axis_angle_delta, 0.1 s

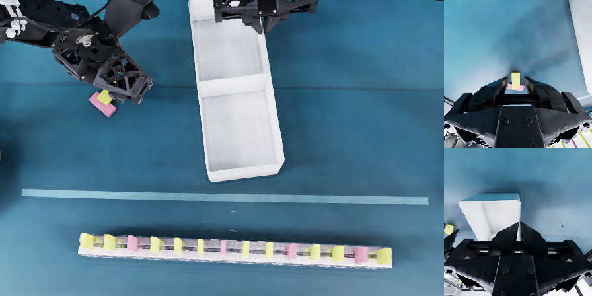R 246 -49 65, 0 -1 -100, 11 -99 1, 2. L 158 202 12, 0 0 -100, -48 -88 -1, 40. Camera -167 6 798, 27 1 -96, 1 -100 -1

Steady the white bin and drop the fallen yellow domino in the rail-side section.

right position: 0.0 -0.1 -0.3; rotation: -0.90 0.43 0.01 0.6; gripper: 0.0
left rotation: 0.28 0.16 0.95 0.1; gripper: 0.0
